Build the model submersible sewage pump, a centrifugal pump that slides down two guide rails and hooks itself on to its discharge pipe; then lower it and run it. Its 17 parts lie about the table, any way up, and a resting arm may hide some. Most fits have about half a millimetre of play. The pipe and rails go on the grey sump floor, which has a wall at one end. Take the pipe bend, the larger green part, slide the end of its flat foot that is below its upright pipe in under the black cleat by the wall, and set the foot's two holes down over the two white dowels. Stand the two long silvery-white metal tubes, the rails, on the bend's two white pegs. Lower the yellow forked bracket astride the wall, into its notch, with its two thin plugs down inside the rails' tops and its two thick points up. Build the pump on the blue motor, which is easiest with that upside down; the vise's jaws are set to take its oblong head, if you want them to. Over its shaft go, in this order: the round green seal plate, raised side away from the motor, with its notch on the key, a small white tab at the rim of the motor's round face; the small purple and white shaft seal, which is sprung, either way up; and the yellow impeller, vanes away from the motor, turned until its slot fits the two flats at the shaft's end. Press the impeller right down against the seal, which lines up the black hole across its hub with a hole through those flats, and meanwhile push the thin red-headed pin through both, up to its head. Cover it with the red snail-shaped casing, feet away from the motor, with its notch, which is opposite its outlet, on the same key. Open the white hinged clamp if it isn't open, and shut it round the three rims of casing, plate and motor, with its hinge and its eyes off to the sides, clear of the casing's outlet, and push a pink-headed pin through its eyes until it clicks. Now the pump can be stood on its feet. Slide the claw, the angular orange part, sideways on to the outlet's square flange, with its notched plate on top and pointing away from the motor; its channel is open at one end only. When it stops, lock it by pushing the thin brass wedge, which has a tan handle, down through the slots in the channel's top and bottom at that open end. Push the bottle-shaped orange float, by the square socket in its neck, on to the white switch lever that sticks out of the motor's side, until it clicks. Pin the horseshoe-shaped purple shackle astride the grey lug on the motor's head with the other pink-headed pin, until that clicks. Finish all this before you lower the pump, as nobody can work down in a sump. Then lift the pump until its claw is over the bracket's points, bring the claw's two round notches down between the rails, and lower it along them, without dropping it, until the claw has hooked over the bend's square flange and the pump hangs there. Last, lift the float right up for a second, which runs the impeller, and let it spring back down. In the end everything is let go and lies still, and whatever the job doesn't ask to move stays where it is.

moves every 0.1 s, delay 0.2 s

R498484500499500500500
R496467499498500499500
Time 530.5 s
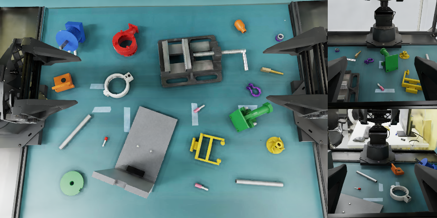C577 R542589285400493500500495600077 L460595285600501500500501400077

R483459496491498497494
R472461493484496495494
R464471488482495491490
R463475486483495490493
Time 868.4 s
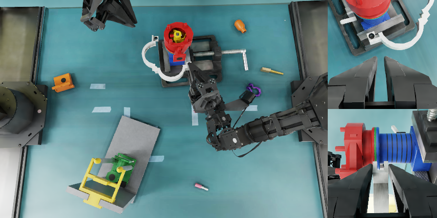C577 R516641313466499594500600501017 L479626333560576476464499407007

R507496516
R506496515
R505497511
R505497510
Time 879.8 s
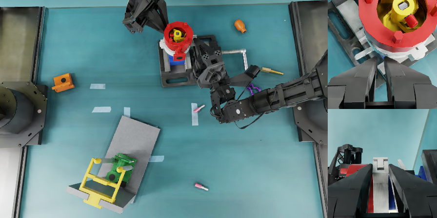C577 R520639330468499595501600501017 L499641338555576466451496413007

hold
hold
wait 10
R499500500500499500514
R500501501500500500513
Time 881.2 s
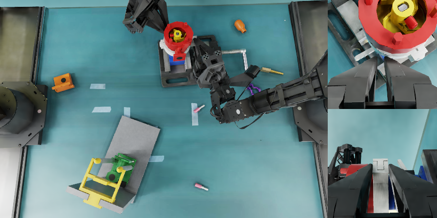C577 R520639330468499595501600501017 L500641337555576466450497413007

R500500500500500500510
L497501504
L495501508
L494501511
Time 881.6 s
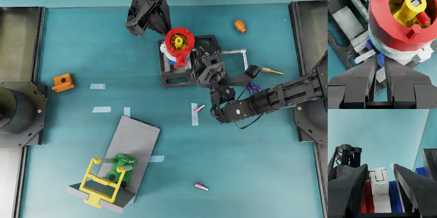C577 R520639330467499594501600501029 L501641335555576464449496414007

L495501510
L496501508
L497500506
L499500502
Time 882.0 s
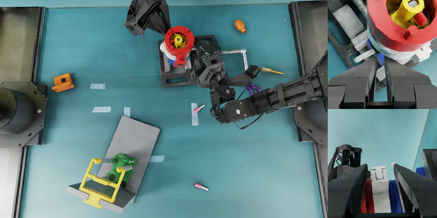C577 R520639330467499595501600501029 L501641336555576465449497414007

hold
hold
hold
hold
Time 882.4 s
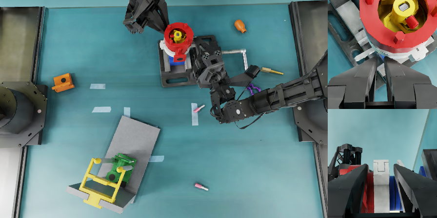C577 R520639330468499595501600501029 L500641337555576465450497413007

hold
R503500493 L495496504
R505500486 L490492508
R508498475 L486489513
R511495467 L484486516
R508493470499494496500 L488486514
R505491478497490493500 L494488509
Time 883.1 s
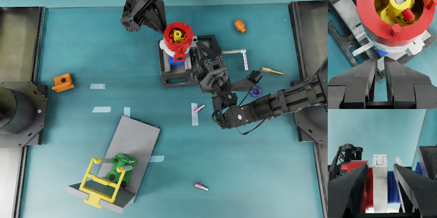C577 R522639325468500595501600501029 L497641338553576464449494414007

R503493486495486489500 L498491505
R501495489494483488500 L499491504
R499497489494481487500 L499491504
R498498488495480487500 L499491504
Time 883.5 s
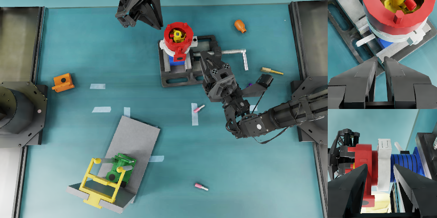C577 R524637319458507590510599497029 L495639340554576464450494414007

R498499489496480487500 L499493504
R499500490497481486500 L500496503
R500500491498481486500 L500498502
R499500490498480487500
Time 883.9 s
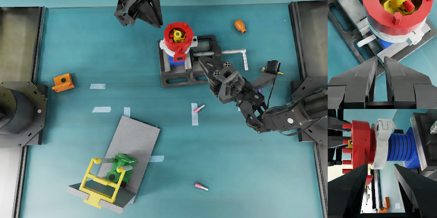C577 R523636314440520577526596495029 L495638340554576465450496414007

R499500490500480488500
R499501489501480487500
R499501489502480487500
R499502488503480487500
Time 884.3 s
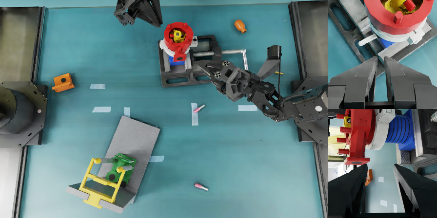C577 R522635311427531561541591501029 L495638341555576465450496414007

R499503489504480488500
R499503488505480488500
R499504489506481487500
R499504489507481487500
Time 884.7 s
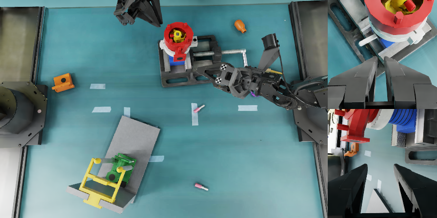C577 R521635307420541544552584516029 L495637341555576465450496414007

R499505490507481488500
R498503490507481489500
R496502490508481489500
R495501491508481489500
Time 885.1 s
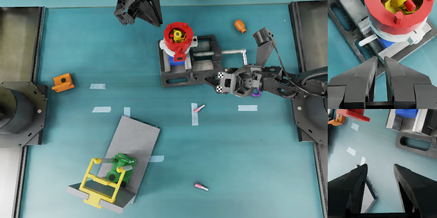C577 R522637303419551529558574535029 L495637341555576465450496414007

R495501492509481490500
R496501492509481490500
R496501493509481490500
R495501494509481490500
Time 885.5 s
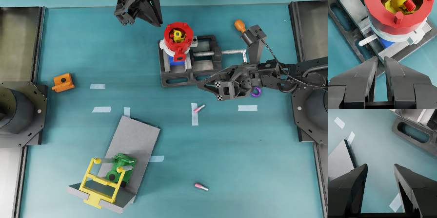C577 R522639300421559517558563553029 L495637341555576465450496414007

R495501494508481490500
R496503495507481490500
R495504494504483490500
R495504494504485490500
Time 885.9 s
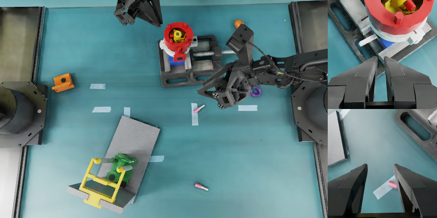C577 R522640296428569506548544576029 L495637341555576465450496414007

R496504494506484490500
R496504495507482490500
R496504495507482489500
R496504496507482489500
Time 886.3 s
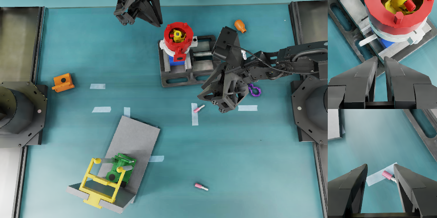C577 R521642294437578497536533588029 L495637341555576465450496414007

R496504496507482490500
R497504495507481490500
R496503495507481490500
R496503495507481489500
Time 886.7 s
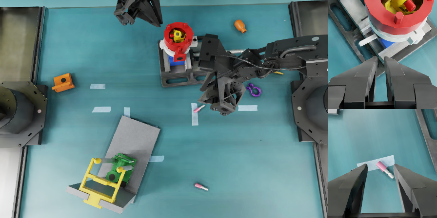C577 R521644292450586491518520596029 L495637341555576465450496414007

R496503494507481489500
R496504492507481489500
R497504492507481489500
R497503492507481489500
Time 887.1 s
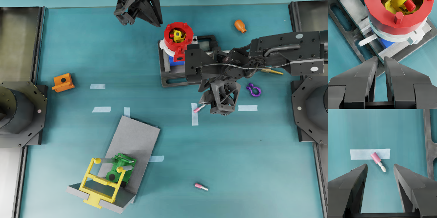C577 R521646291464593490498510599029 L495637341555576465450496414007

R497503493507481490500
R497503493506481489500
R497504493506481489500
R497503493506482488500
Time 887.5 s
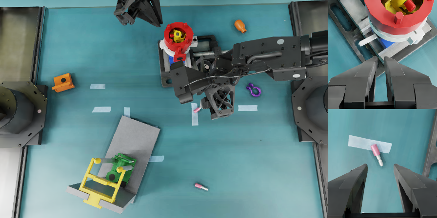C577 R522648290480598492476503597029 L495637341555576465450496414007

R497504493507482488500
R497504494507482488500
R497506495504488493500
R497506496501494497500
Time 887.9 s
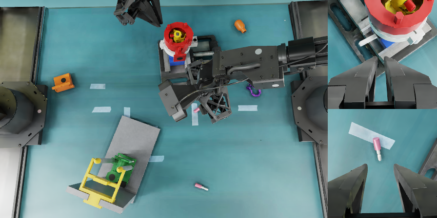C577 R522650288496600497455501589029 L495637341555576465450496414007

R497506497
R496506497
R496507496
R497507496
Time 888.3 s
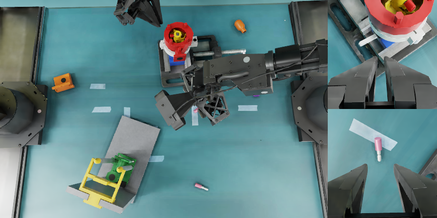C577 R522653288501600500448501586029 L495637341555576465450496414007

R499505496
R500504496
R501502496
R501501496
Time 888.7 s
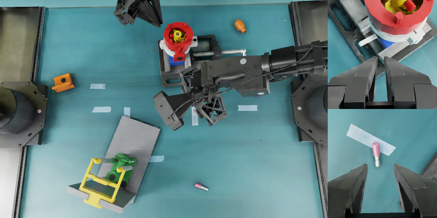C577 R520655288500600500448500586029 L495637341555576465450496414007

R501501496
R501501496
R501501496
R501501497
hold
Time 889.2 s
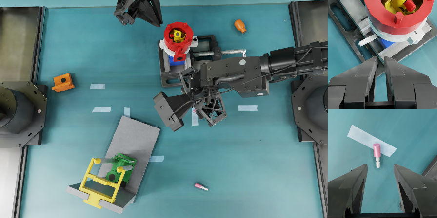C577 R520655287500600500448500585029 L495637341555576465450496414007

hold
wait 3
R500509500501499500500
R501517500501498500500
R501519499500497500500
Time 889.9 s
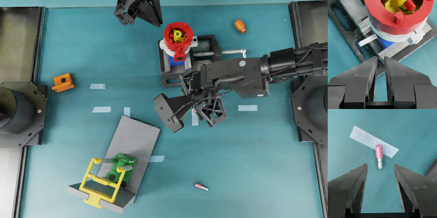C577 R521655287501600499448501585029 L495637341555576465450496414007

R500516499500497501500
R500514499
R499511499
R499509499
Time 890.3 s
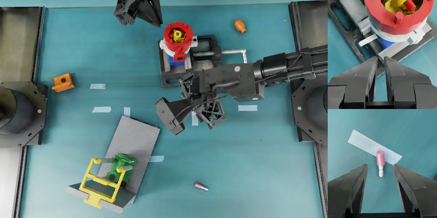C577 R521661287501600499446501584029 L495637341555576465450496414007

R499506500
R500506500
R500507499
R500508499
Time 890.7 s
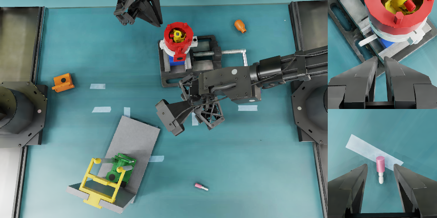C577 R521664286501600500446501584029 L495637341555576465450496414007

R500505499
R499502499
hold
hold
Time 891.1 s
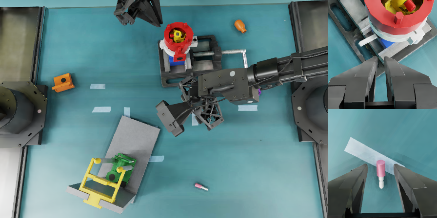C577 R521667286501600500446501584029 L495637341555576465450496414007

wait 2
R499501500500498500500
R499503501
R498503501
R499501501
hold
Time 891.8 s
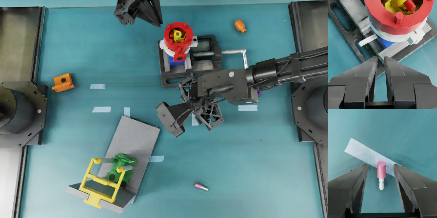C577 R521667286501600499444501583029 L495637341555576465450496414007

hold
R499500501500500500470
R499500501500500500470
R498500501500500501484
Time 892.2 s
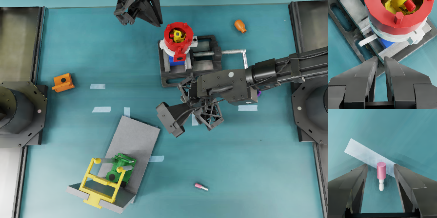C577 R521668286501600499444501583023 L495637341555576465450496414007

R498500501500500501491
R498500501500500501491
R498500501500500501491
R498500501
R498500501
R498500501
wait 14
R498487503501501503491
R498475505502501506491
R498470510505502513491
R499472513506504519491
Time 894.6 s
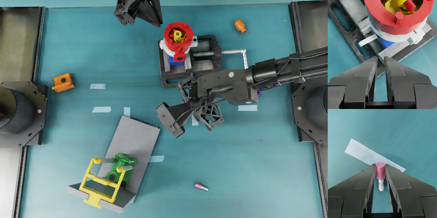C577 R521667286500600500443500582009 L495637341555576465450496414007

R499476515506505522492
R498478516505505524491
R498479518504505524491
R498480520503506524492
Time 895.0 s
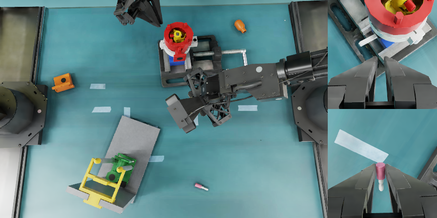C577 R520659289482598506447486584009 L495637341555576465450496414007

R499480521501506524492
R499480521500506524492
R499479522499506524492
R499480523498506524492
